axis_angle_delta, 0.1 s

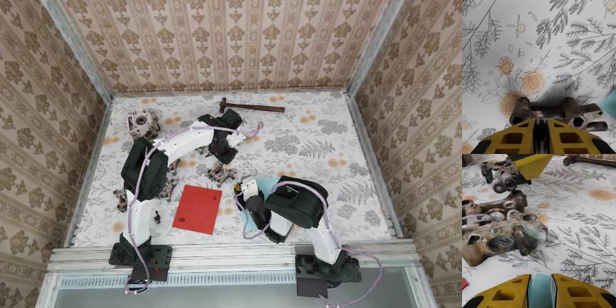R 268 -15 33, 84 45 -31, 48 -88 0, 14. L 357 46 79, 15 -12 -98, -66 -75 -1, 6. Camera -152 -30 946, 52 6 -85, 7 -100 -3

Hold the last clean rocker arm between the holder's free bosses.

right position: 0.1 0.2 -0.1; rotation: 0.82 -0.48 -0.31 0.1; gripper: 0.0
left position: -0.1 -0.1 -0.4; rotation: 0.60 0.73 -0.33 1.2; gripper: 0.0
